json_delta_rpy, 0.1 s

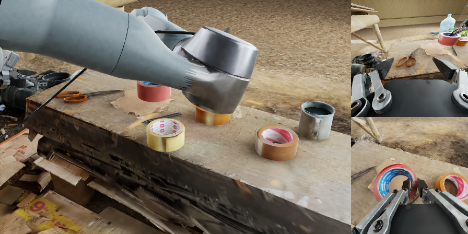R 626 -76 87, 61 22 -76, 35 -94 0, 19. L 423 220 113, 95 -13 -28, -15 -99 -3, 101. Camera -258 -671 561, 74 47 -48, 54 -84 0

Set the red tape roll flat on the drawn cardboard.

{"right": {"position": {"x": 5.0, "y": 11.7, "z": -2.2}, "rotation": {"roll": -0.2, "pitch": -0.1, "yaw": 0.1}, "grip": 0.00}}
